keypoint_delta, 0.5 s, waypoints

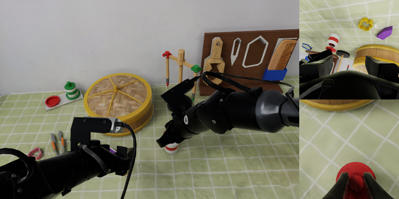R 28 458 344, -34 84 42, 78 0 63, 13. L -99 416 263, 41 65 64, -91 26 33, 66. Camera 539, -5 70 71, 100 7 0

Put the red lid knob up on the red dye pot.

R502506498511500507491500491 L500500500496501502504499499
